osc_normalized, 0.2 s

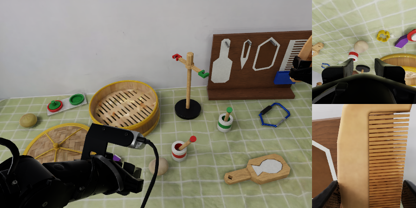R 527 -374 172, 99 -8 -15, -9 -99 -7, 54. L 252 106 124, 51 -38 -77, 42 89 -16, 41. Camera 18 20 539, 71 4 -70, -1 -100 -7

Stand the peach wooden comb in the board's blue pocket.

[0.081, -0.009, -0.017, -0.032, -0.031, 0.010, 0.14, 0.000, 0.000, 0.000, 0.000, 0.000, 0.000, 0.20]
